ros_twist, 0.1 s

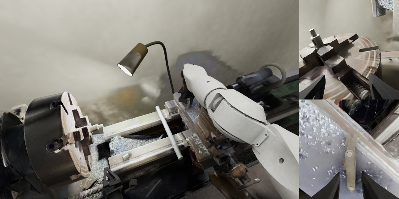R 775 -179 111, -16 -17 -97, 49 84 -22, 30. L 368 250 97, 87 48 8, -6 27 -96, 61. Base. Camera 158 62 787, 69 0 -73, 0 -100 0

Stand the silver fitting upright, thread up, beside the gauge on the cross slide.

right_twist: {linear: {x: 0.000, y: 0.000, z: 0.000}, angular: {x: 0.00, y: 0.00, z: 0.00}}
right_gripper: {position: 0.032}
left_twist: {linear: {x: 0.000, y: 0.000, z: 0.000}, angular: {x: 0.00, y: 0.00, z: 0.00}}
left_gripper: {position: 0.061}
cmd_vel: {linear: {x: 0.000, y: 0.000}, angular: {z: 0.00}}
